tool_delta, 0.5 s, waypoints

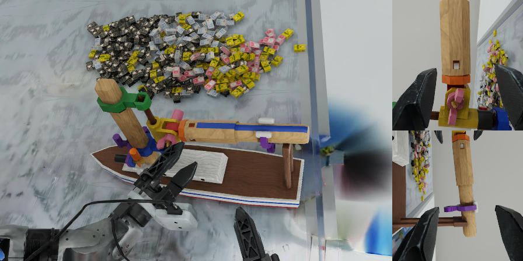R -50 560 223, -21 -7 97, -1 -100 -8, 52. L -139 560 341, 66 -3 75, 8 100 -4, 53. Camera 717, -17 81 56, 98 21 0

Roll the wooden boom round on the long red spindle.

R491498520498497496499 L489462487504483456501
